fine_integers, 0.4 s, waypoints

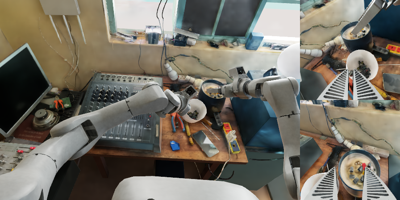R 715 -295 201, 66 26 -71, 35 -94 -1, 75. L 627 -141 170, 61 -38 -69, -71 -65 -27, 10. Camera 1 36 888, 66 1 -75, 5 -100 3
71543,-29531,20100,-27303,-4810,-11281,7460,62733,-14118,17030,25233,-12841,11989,1043

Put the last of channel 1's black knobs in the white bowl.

75509,-33165,20550,-27556,-4863,-11036,7586,63163,-19504,14243,25155,-13376,12126,0
